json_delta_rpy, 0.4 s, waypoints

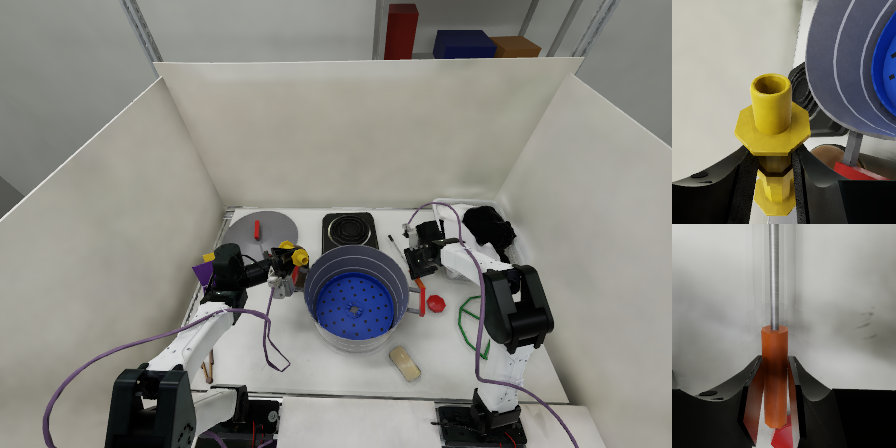R 418 -206 40, 39 15 -91, 33 -94 -2, 19. L 353 173 242, 47 -88 -13, -52 -15 -84, 24. Camera -75 35 873, 65 4 -76, 3 -100 -2

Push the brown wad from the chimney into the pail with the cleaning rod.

{"right": {"position": {"x": 10.4, "y": 1.2, "z": 22.1}, "rotation": {"roll": 0.3, "pitch": -3.2, "yaw": 0.2}, "grip": 0.01}, "left": {"position": {"x": 0.4, "y": 0.0, "z": -0.2}, "rotation": {"roll": 0.3, "pitch": 0.5, "yaw": 0.2}, "grip": 0.00}}
